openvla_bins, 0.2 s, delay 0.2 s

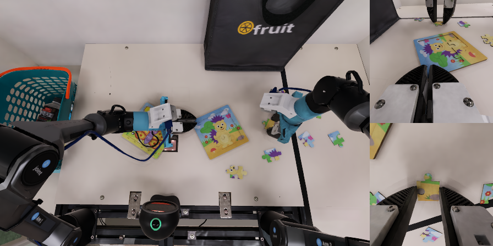R 302 6 592, -5 29 96, 42 -86 28, 37. L 25 -4 589, 92 0 40, 11 96 -26, 4. Camera 585, -1 -28 -96

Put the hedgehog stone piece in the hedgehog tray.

113 129 115 128 134 148 89 128 128 128 128 128 128 9
